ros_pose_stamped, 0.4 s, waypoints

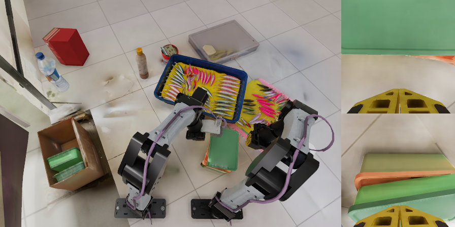R 237 -282 125, -5 39 -92, -97 21 14, 0. L 268 -96 116, -15 -41 -90, -98 17 9, 0. Camera -4 33 854, 46 0 -89, 1 -100 0
right_pose: {position: {x: 0.2375, y: -0.2820, z: 0.1252}, orientation: {x: -0.605, y: 0.771, z: 0.170, w: 0.101}}
right_gripper: {position: 0.0000}
left_pose: {position: {x: 0.2679, y: -0.0961, z: 0.1165}, orientation: {x: 0.635, y: -0.739, z: 0.109, w: 0.197}}
left_gripper: {position: 0.0000}

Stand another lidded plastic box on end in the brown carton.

right_pose: {position: {x: 0.2326, y: -0.2767, z: 0.1198}, orientation: {x: -0.602, y: 0.769, z: 0.187, w: 0.102}}
left_pose: {position: {x: 0.2641, y: -0.1061, z: 0.1096}, orientation: {x: 0.621, y: -0.740, z: 0.118, w: 0.229}}
